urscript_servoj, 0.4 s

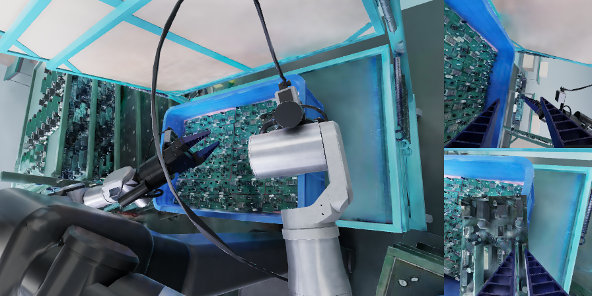R joints 9 -51 -8 -118 -68 69 -96, 314 -310 257, 41 36 -84, 34 -91 -23, 16. L joints -15 43 -63 -123 -34 26 -61, 296 -60 308, 63 -71 -31, 21 -23 95, 63. Camera 138 -555 839, 18 64 -75, 14 -77 -62
servoj([0.1504, -0.8916, -0.1363, -2.0529, -1.1917, 1.1999, -1.6829]) # right
rq_move(215) # right
servoj([-0.2543, 0.7521, -1.0995, -2.1495, -0.5951, 0.4466, -1.0624]) # left
rq_move(99) # left

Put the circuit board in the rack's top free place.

servoj([-0.2424, -0.8319, 0.1235, -1.9683, -1.2282, 1.3435, -1.6854]) # right
rq_move(255) # right
rq_move(98) # left
